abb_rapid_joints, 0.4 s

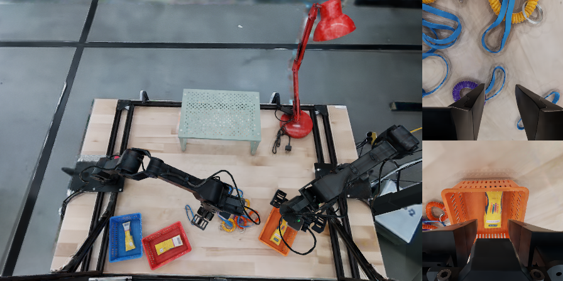R joints 34 79 48 -46 -8 -26, -158 -246 90, -23 12 -97, -51 -86 1, 38. L joints -14 130 104 -64 0 14, -118 43 42, 1 2 -100, -86 50 0, 31. Camera -300 40 1019, 43 0 -90, 2 -100 1
T_ROB_R: MoveAbsJ [33.8,78.8,48.4,-46.3,-7.6,-26.1], vmax, fine, tool0;
T_ROB_R: g_MoveTo 37.8;
T_ROB_L: MoveAbsJ [-13.9,130.1,103.7,-64.1,-0.5,14.0], vmax, fine, tool0;
T_ROB_L: g_MoveTo 31.3;

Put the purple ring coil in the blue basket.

T_ROB_R: g_MoveTo 38.8;
T_ROB_L: MoveAbsJ [-14.0,133.3,102.2,-59.4,-0.5,19.2], vmax, fine, tool0;
T_ROB_L: g_MoveTo 30.3;
